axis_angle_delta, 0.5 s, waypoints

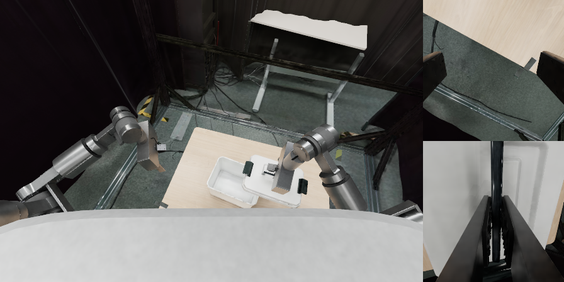R 400 -264 236, 20 -7 -98, 91 -35 21, 7. L 475 217 242, 7 -16 -99, -98 -19 -3, 83. Base. Camera 62 0 999, 56 0 -83, 0 -100 0

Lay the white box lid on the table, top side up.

right position: -2.2 -10.4 -0.1; rotation: -0.20 0.30 0.93 1.6; gripper: 0.0
left position: -4.4 -10.0 2.2; rotation: -0.98 -0.10 -0.16 35.4; gripper: 8.2
